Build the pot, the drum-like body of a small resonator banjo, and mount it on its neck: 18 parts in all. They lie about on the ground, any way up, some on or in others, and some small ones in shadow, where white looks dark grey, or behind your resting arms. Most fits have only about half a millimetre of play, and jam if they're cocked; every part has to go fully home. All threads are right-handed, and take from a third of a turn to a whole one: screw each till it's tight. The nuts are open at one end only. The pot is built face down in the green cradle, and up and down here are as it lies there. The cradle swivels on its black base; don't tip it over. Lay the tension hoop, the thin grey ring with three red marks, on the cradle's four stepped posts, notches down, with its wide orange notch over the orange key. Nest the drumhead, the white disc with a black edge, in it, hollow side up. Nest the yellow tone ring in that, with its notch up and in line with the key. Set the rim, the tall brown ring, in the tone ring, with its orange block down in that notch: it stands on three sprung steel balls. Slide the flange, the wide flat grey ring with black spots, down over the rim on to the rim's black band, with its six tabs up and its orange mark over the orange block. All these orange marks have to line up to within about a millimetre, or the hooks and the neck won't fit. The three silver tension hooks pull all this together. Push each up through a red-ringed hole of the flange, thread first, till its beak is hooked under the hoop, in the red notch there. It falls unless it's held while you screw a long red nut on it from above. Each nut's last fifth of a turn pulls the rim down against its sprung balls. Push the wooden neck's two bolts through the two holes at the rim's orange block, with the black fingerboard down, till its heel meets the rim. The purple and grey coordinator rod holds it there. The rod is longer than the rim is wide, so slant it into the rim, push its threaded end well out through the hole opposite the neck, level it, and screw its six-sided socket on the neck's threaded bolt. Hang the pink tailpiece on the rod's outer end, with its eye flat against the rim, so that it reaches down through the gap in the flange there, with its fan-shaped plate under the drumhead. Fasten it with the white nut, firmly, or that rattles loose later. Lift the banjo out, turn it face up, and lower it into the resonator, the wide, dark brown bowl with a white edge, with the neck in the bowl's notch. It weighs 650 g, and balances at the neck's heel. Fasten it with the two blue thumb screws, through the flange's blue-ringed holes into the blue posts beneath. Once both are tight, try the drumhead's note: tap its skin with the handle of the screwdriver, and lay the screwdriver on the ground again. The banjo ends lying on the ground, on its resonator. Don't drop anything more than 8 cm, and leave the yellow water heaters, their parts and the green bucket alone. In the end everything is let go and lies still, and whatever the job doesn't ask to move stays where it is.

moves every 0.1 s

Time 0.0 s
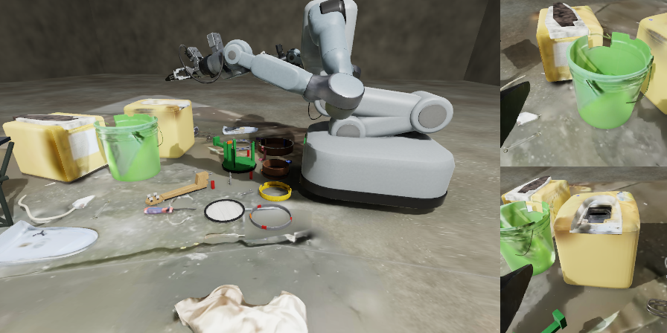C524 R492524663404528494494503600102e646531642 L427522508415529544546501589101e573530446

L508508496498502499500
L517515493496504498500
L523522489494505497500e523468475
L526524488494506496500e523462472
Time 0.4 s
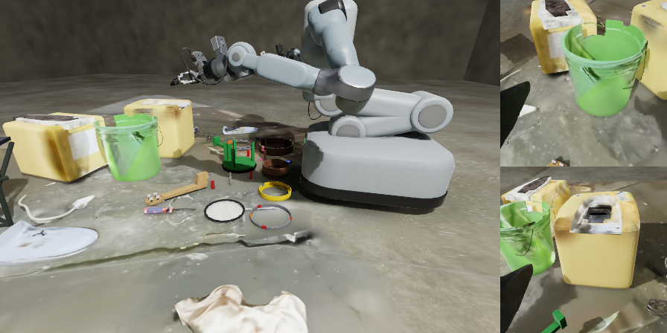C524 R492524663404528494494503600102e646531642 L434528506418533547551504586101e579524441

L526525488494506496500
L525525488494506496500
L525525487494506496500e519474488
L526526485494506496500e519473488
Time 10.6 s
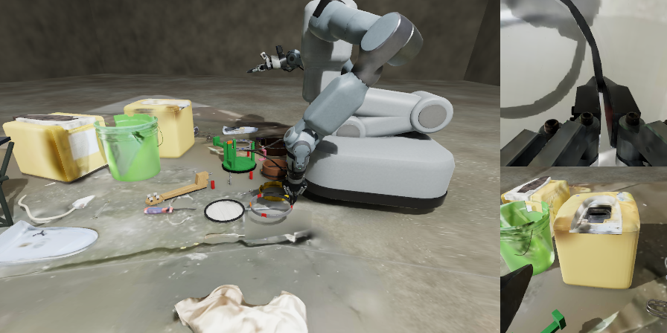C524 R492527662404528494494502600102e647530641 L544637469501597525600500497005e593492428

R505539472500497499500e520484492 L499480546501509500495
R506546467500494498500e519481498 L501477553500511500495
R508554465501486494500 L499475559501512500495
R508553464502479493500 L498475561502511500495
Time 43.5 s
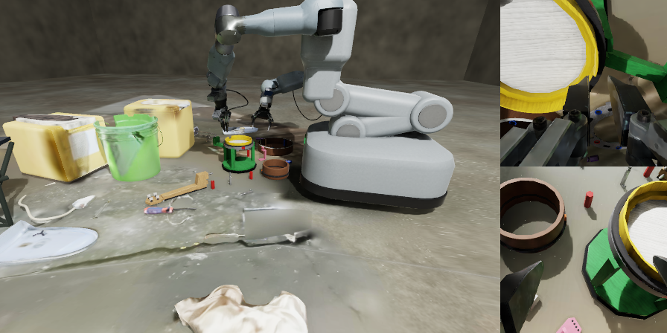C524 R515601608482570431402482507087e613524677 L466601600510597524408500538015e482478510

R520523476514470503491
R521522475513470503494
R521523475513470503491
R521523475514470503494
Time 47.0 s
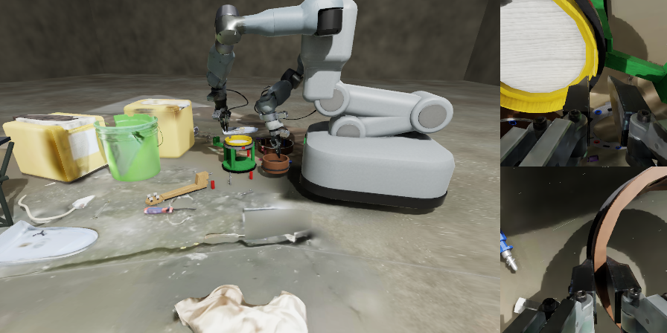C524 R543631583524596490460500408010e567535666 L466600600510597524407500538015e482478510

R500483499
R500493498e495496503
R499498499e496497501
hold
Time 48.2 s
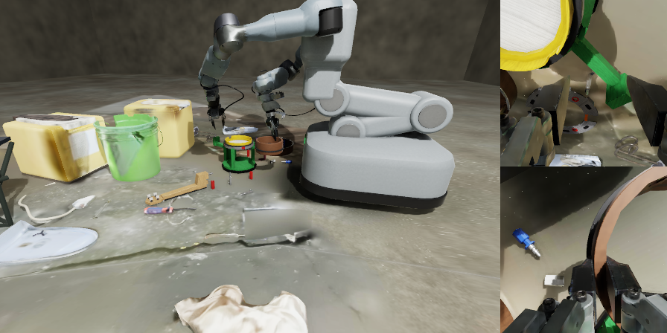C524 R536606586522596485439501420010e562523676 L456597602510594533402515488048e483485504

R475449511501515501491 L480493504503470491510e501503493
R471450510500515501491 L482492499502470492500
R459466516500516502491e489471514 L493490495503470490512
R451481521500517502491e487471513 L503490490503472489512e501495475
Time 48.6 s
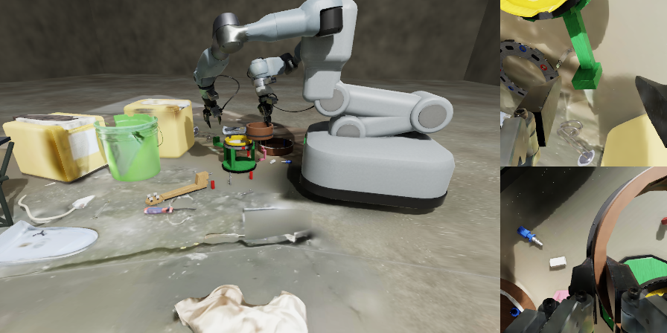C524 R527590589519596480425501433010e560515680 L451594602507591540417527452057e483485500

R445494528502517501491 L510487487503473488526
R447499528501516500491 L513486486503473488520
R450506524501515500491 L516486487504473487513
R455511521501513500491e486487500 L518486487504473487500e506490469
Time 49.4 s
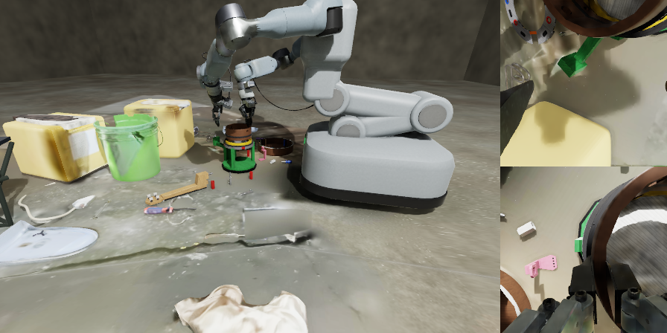C524 R500597602513597477410502457010e553507682 L461582590503583555498555417098e491483472

Re494488503 L518486486505475484500
Re493485504 L516487486504475483500
R499500503 L517487486504475482500
R500500502 L516486486505476482500
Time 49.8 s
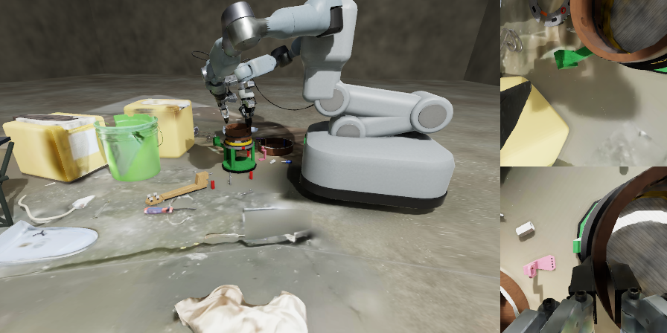C524 R500597602513597477410502457010e551504682 L466577585501579561537556426100e497484461

L517488486505476482500e523510471
Re496490502 L517490487505476482500e524511472
Re495488503 L521495491505477480500
R499500502 L522499493506477480500
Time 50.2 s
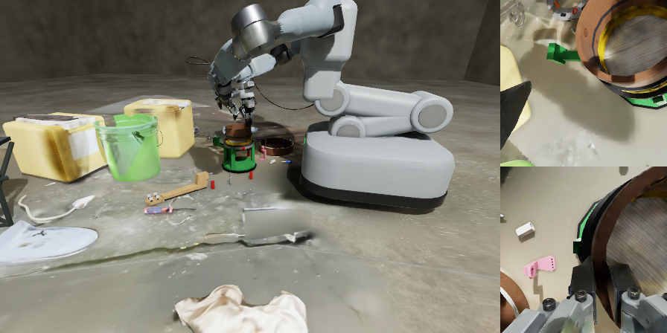C524 R500597602513597477410502457010e550502683 L472573580500574567574545450100e506487451

L524504494506478479500
L526507494505478478500
L526508495505478479500
Re496491502 L526507495506479479500
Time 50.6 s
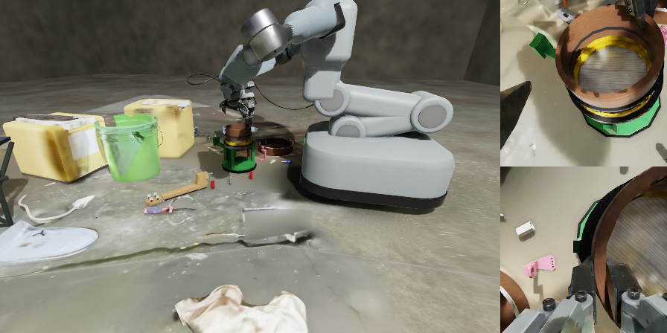C524 R500597602513597477410502457010e550501683 L482575577497567574597519487100e515490444

Re495489502 L525508495505481481500
R499500502 L521507495504483483500e519510489
L514504498502491490500e512508493
L505502499500498497500
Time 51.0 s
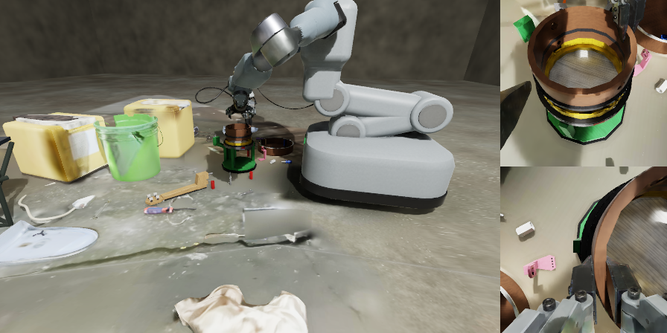C524 R500597602513597477410502457010e548499683 L489577576496564576600500506100e521493440

hold
hold
hold
R500503500
R500506500
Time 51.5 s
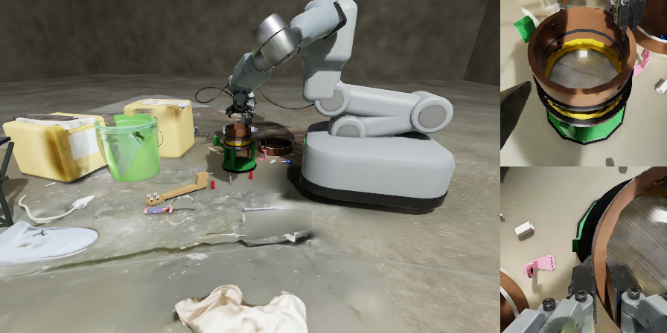C524 R499597602512597477410502457010e548499683 L489577576496564576600500506100e521493440

R501507500
R501507499
R500507499
R501507500
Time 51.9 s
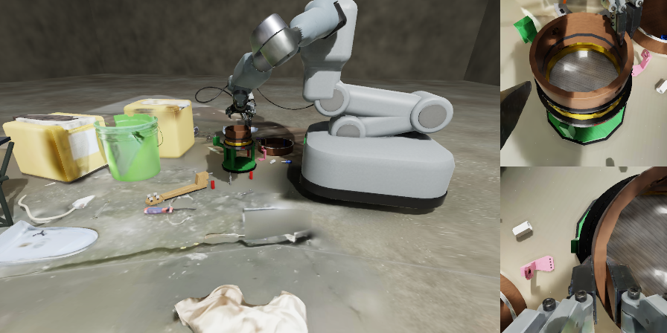C524 R499599602512597477410502457010e548500682 L489577576496564576600500505100e521493440

R501507500e499498500
R501507500e498497500
R500506500
R500506500
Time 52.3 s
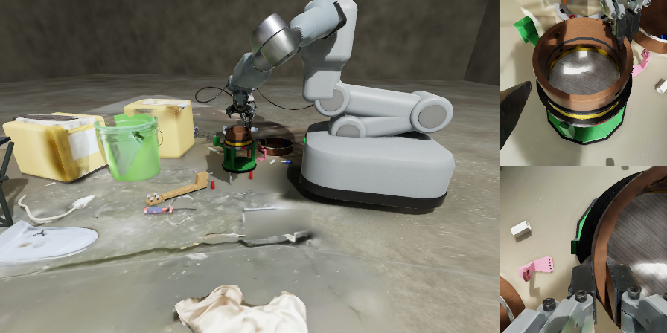C524 R500602602513597477410502457010e547499682 L489577576496564576600500505100e521493440

R500504500
R501502500
hold
hold
R500501500500500501514
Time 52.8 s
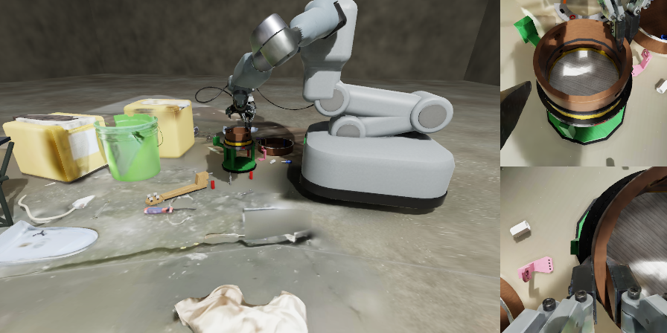C524 R500602602513597477410502457010e547500682 L489577576496564576600500505100e521493440

R500501500500500501514
R501500500500500500512
hold
hold
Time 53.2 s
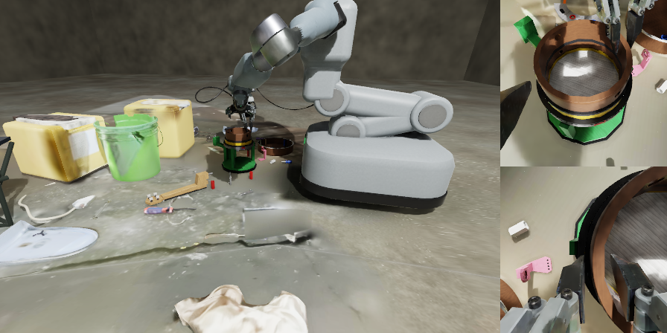C524 R499603602512597477410501457023e548500682 L489577576496564576600500505100e521493440

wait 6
R498487503
R496474507
R490469516
R488472522
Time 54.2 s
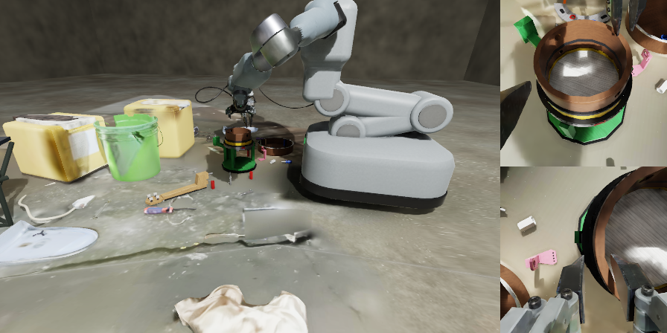C524 R498594606513597477410502457023e549496685 L489577576496564576600500505100e521493440

R484483537500500501516
R479492548500500501516
R477498558502498502516
R477499558503496503508
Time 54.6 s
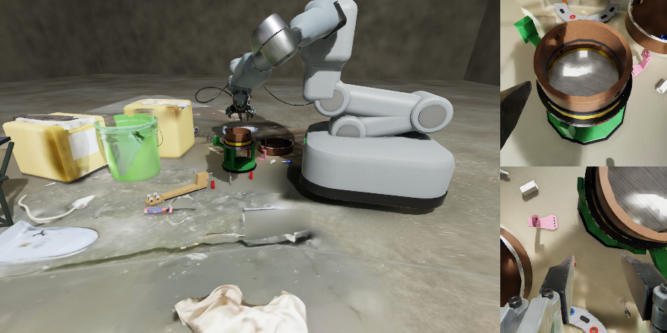C524 R491591624512597478411500454040e554491688 L489577576496564576600500505100e521493440

R477501558506489507521
R478502558509483510519
R481516550511479512513e505491504
R484530544512477513500
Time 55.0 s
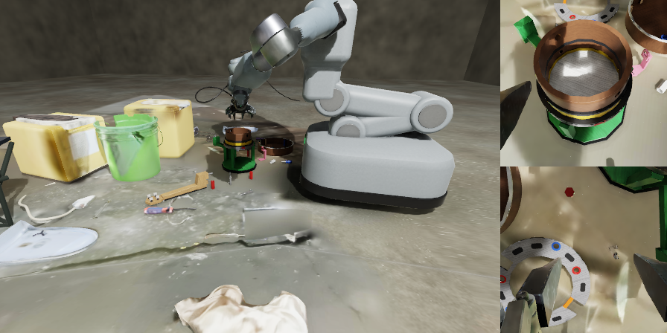C524 R481595646499600493427495432060e556488690 L489577576496564576600500505100e521493440

R493545532511477510500
R496552524510479509500
R498556519509480509500
R499557518509480509500
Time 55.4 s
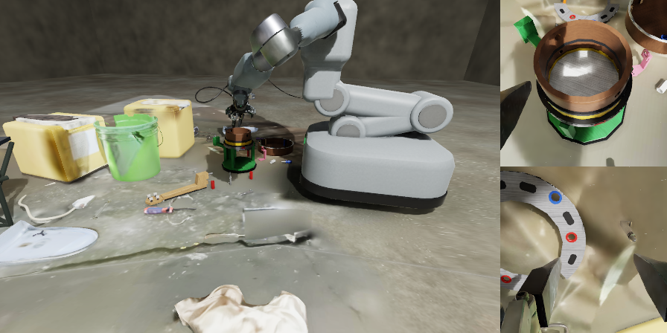C524 R476614657482598506452496412060e557493689 L489577576496564576600500505100e521493440

R500557519507485506500e501527492
R499558519505489504500e498530488
R498550518503495502500
R499542517
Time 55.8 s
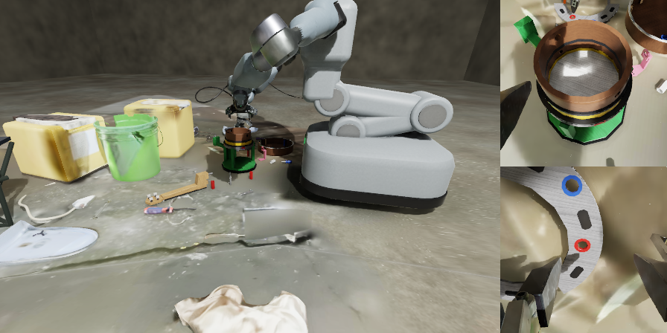C524 R475634663475597508465499406060e556502686 L489577576496564576600500505100e521493440

R498523511
R500509507
hold
hold
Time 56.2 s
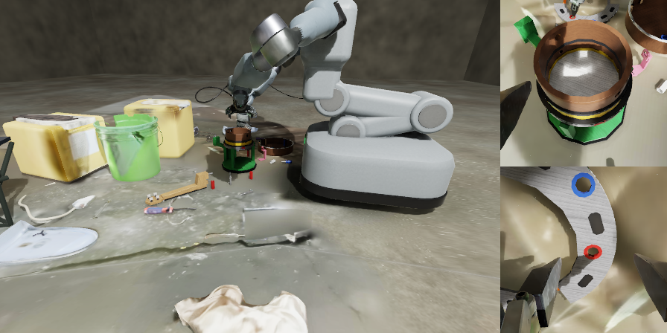C524 R475638666476597509464500407060e554504684 L489577576496564576600500505100e521493440

hold
R496511500
R494522501
R496525502
R497522505
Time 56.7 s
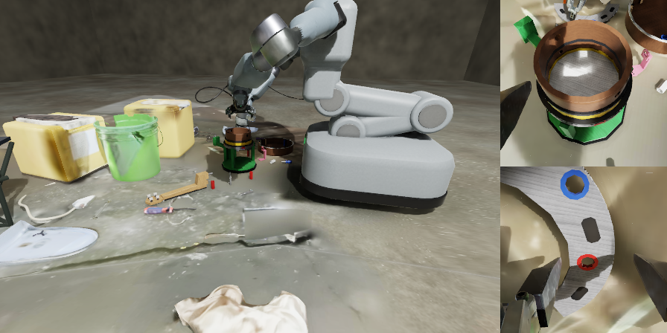C524 R473645665476597509465499406060e551508680 L489577576496564576600500505100e521493440

R497518505
R498515504
R500509503500501499460
R500504502500500499460
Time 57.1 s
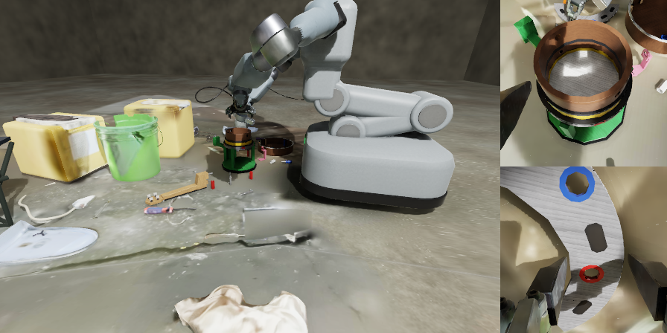C524 R471650666476597509464500407051e549512677 L489577576496564576600500505100e521493440

R500501501500500500460
R500500500500500500460
R500500500500500500460
R500500500500500500460
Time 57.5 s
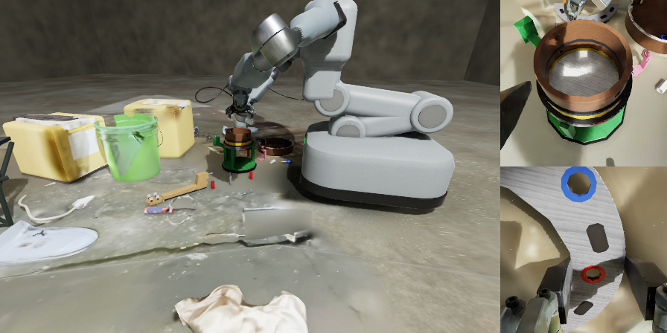C524 R471650666476597509464500407042e549511677 L489577576496564576600500505100e521493440

R500494500
R500488499
R500482500
R499478500
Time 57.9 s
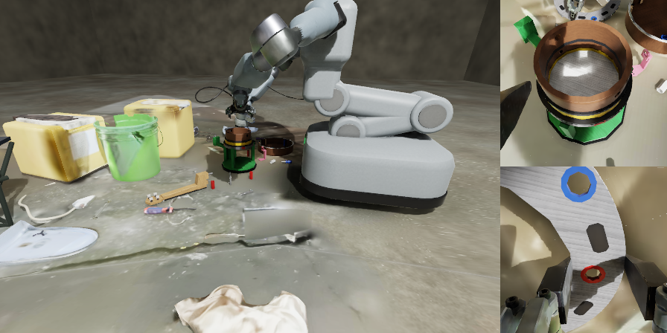C524 R472647666476597509464500407042e550510679 L489577576496564576600500505100e521493440

R498475499
R498472499
R498482498
R498493499
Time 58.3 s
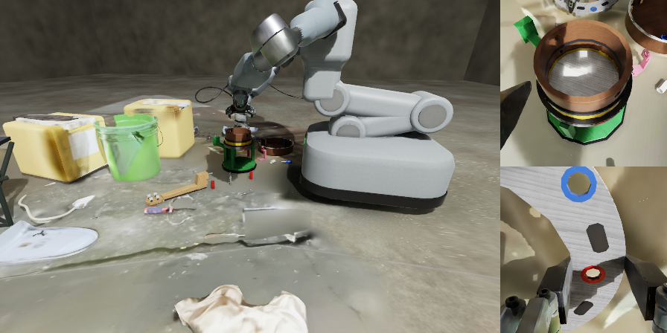C524 R471638667476597509464500407042e553504683 L489577576496564576600500505100e521493440

hold
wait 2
R504487492 L501498504503503509496
R507474486 L501497507506505519500
R507459477 L507498509507508524490
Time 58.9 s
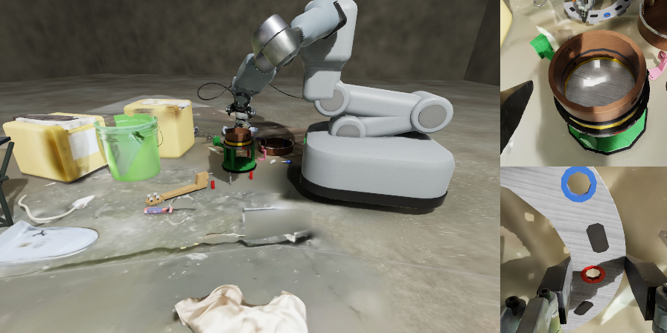C524 R474634664477597510464501407042e554502685 L487576578489560579599515502097e522494439

R508452472 L508498510508509527492
R509449468498499502490 L507497511509509528487
R510449468497498502490 L508499510508509528491
R510449469491496505490e534483517 L507500510508509528487
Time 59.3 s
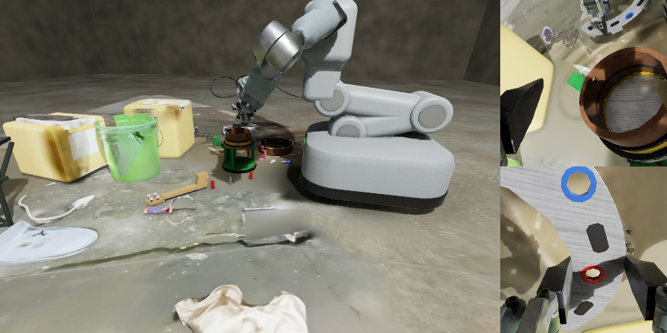C524 R479613652475597506465497406042e563494691 L488573583477540589579561493082e523498440

R509448469485494509490e545482518 L506500510508509528491e505520505
R511453474482494511490 L504501510508509528488e504522507
R512458474480492511490 L502500510509509528492
R512461477479492511490 L501500509508509529488
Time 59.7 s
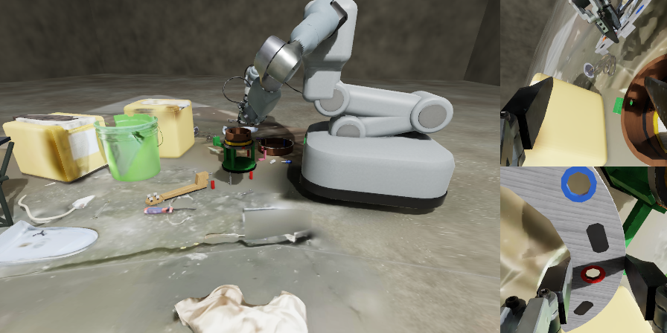C524 R483594641462590477477467408042e581486697 L490571588477518596545589494069e524505443

R511461480480493512490 L502502508508508529491
R511461480480493512490 L502501509508508529487
R512462479479492511490 L501503509507509529491
R511463481480492511490 L499502507507508526489
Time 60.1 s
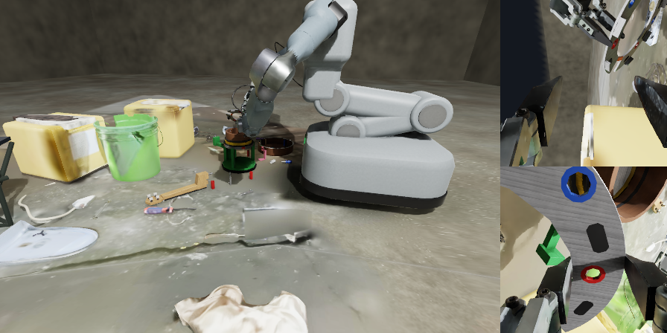C524 R487578631453570447496438422042e595479699 L492569593487498599503600502055e521512450

R511463483480493511490 L498502506506506522493e497517516
R510463483480494511490 L497503503503503512500e501511508
R511465483480493511490 L496502500501500503500
R511465482480493511490
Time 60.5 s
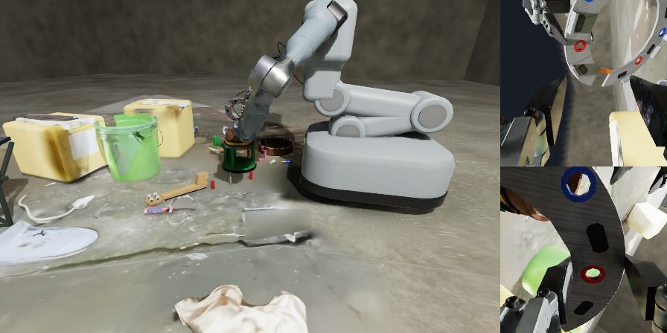C524 R491561623451542424515418445042e599477699 L491570594491493599488599506049e520516453

R511466483480493511490
R511465482480493511490
R511466481480493510490
R512462479481493510490e494515499
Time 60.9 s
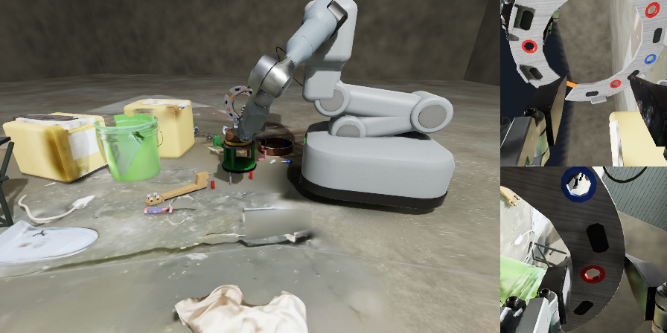C524 R496545614456510411533409474042e598479699 L491570594491493599488599506049e520516453

R513459477482493510490e496515498
R512455475488496507490
R512453473493498504490
R512455476497498502490
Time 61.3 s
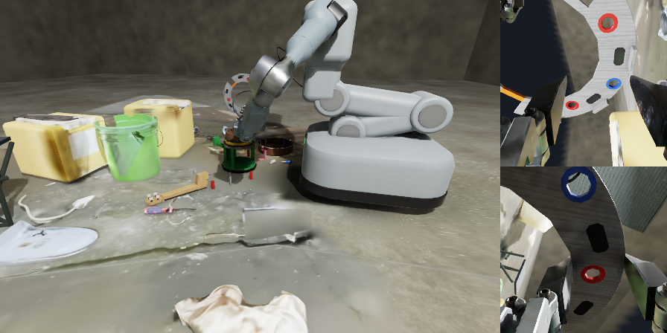C524 R501528605460493409541409489042e599480699 L491570594491493599488599506049e520516453

R510461479
R506477488
R503490495
hold
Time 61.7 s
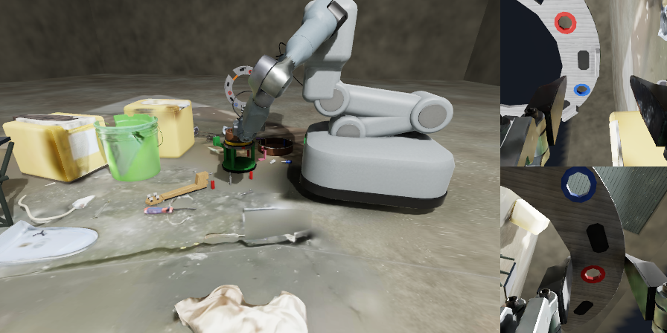C524 R503521601461492408542410490042e602477699 L491570594491493599488599506049e520516453

hold
hold
L499500509499499500476
L499500516499499500476
L500497514500500500483
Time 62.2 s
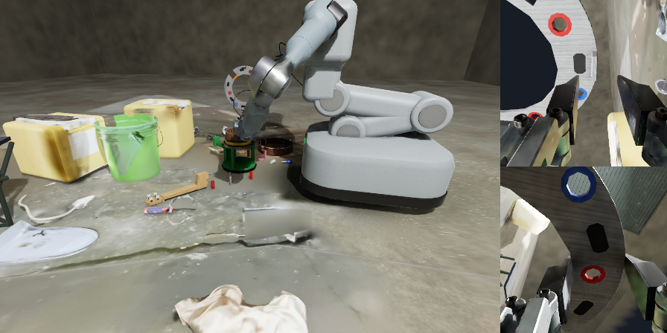C524 R503521601461492408542410490042e603477699 L491570596491494599488599505030e520517454

L499497512
L497498512
L498498513
L497499510
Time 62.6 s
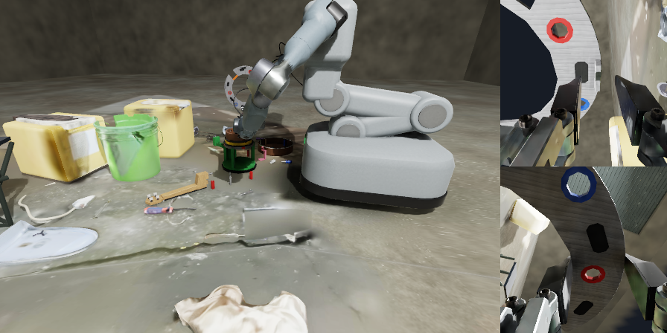C524 R503520601461492408542410490042e603477699 L491570601491494599488599505026e518519457

L497500508
L497499508
L497500508
L497499508
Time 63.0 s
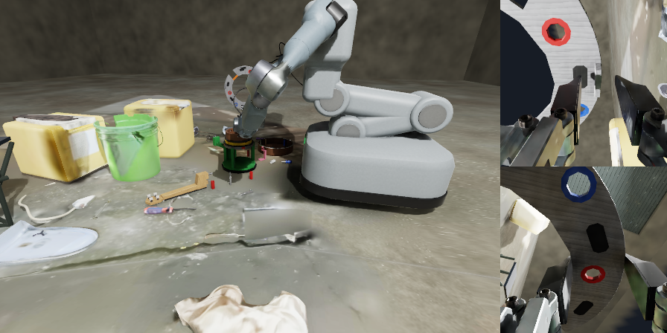C524 R503520601461492408542410490042e603477699 L491569604491494599488599505026e518520459

L497499506
L497499503500499500473
L498500501500499500473
L499500501500500500483
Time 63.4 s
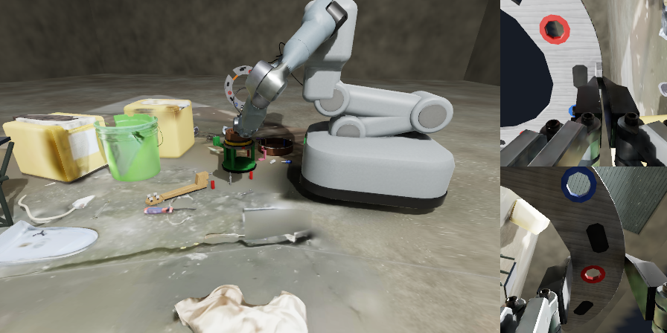C524 R503520601461492408542410490042e603477699 L490569605491494599487599505004e517520459

hold
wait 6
R500500499500500500523
R500500499500500500523
R500500500500500500521
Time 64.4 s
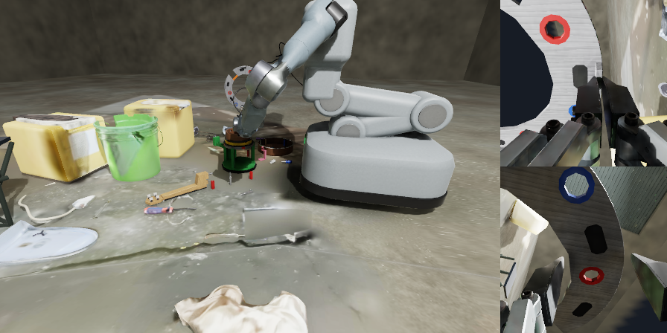C524 R503520601461492408542410490059e603477698 L490569605491494599488599505004e517520460

R500501500500500500508
hold
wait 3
R504502509
R508503518
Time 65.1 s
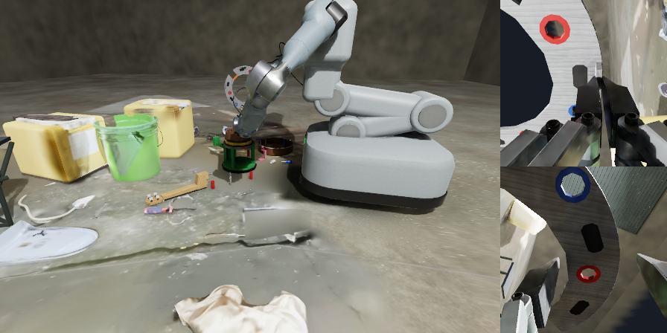C524 R504520603462491408542410491063e603476698 L490569605491494599488599505004e517520460

R508508521
R507510517
R506510513
R503507508
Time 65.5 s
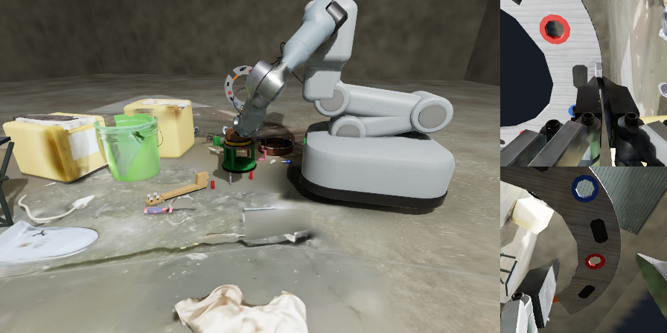C524 R506523609461492408542410490063e605475698 L490569605491494599488599505004e517520460

R502507506
R503507506
R503508506
R503507506
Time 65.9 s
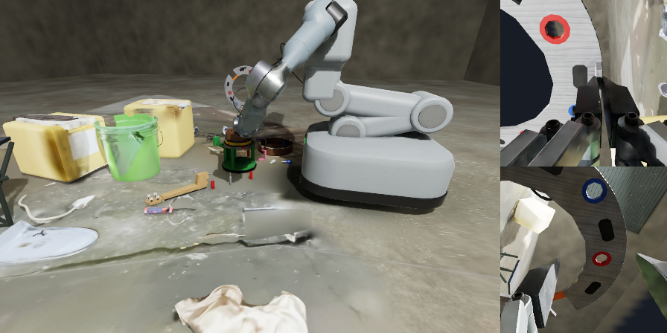C524 R507524611461492408542410490063e605475698 L490569605491494599488599505004e517520460

R503506505
R503507505
R502505503
R501503501
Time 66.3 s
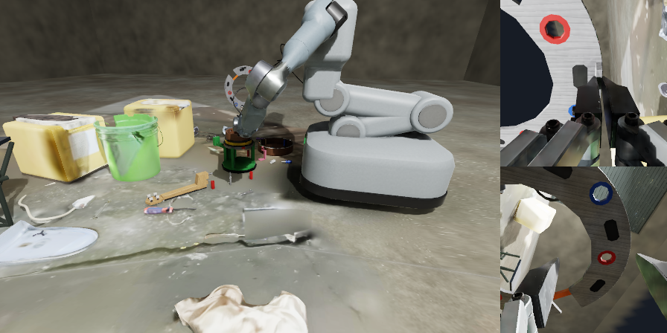C524 R508526613461492408542410490063e605475698 L490569605491494599488599505004e517520459

hold
hold
R497509509498508494512 L498504493491499500496
R493518518496515487512 L496507486482498501496
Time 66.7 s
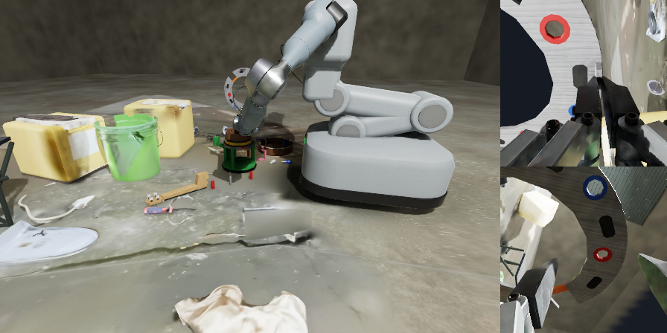C524 R506528615454492412536407489070e606474698 L489572603489504599488599494004e517517457

R494527525495519480512 L496502482479498502496
R492529528493522478505 L500500484478499502496
R493530529492521476500 L500501484477499502496
R494531527491519475500 L499500484477499503496
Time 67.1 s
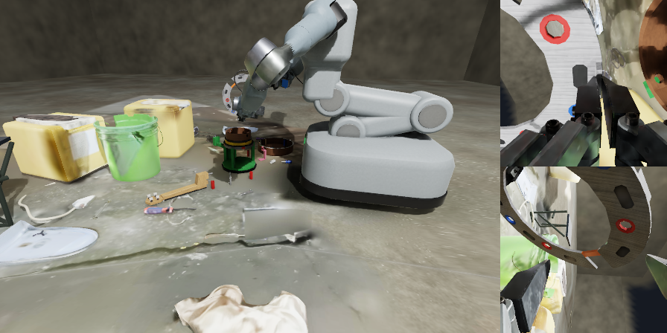C524 R501540627429504430502400493077e611468697 L487576595485538591487591460004e517505449

R493529527490518474516 L499500484477499503496
R493528526489516474516 L499501484477498502496
R495528520488514474517 L499502484477498502496
R497529513487512474509 L498502485477499503496e488496509
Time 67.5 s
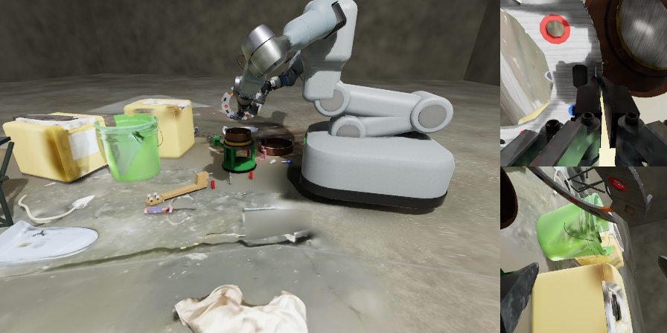C524 R498553637419524446464408513096e614465696 L485580586481568571487570430004e513499448

R501530498484509474507 L498502486477499503496e485500515
R503532487482508475500 L497501486477499502496
R505534480480507476500 L496502485477499502496
R506534479478506476500 L494502485477499503496
